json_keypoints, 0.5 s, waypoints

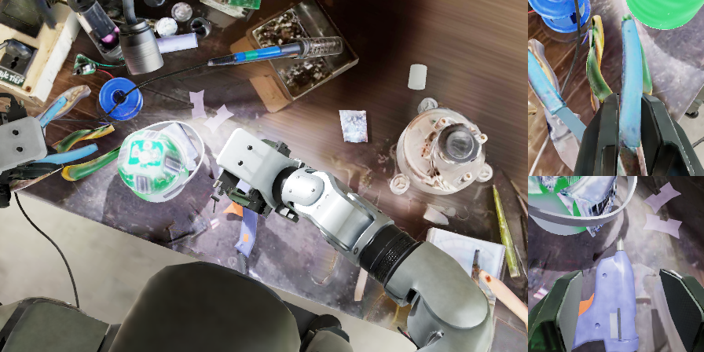R 246 82 51, 10 66 -75, 99 -16 -1, 53. L 162 308 48, 36 -50 -79, -79 -61 2, 13. Camera 111 -7 1017, 14 6 -99, 39 -92 0
{"right": {"points": [234.7, 3.2, 140.4, 210.3, 88.0, 51.2, 282.7, 76.2, 50.4]}, "left": {"points": [118.8, 368.4, 142.7, 148.4, 298.3, 48.4, 174.9, 318.5, 47.6]}}

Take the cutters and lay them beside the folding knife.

{"right": {"points": [233.2, 5.4, 134.8, 207.9, 88.9, 44.5, 280.7, 77.5, 43.6]}, "left": {"points": [116.9, 369.0, 137.2, 153.8, 304.5, 42.4, 169.5, 316.9, 42.2]}}
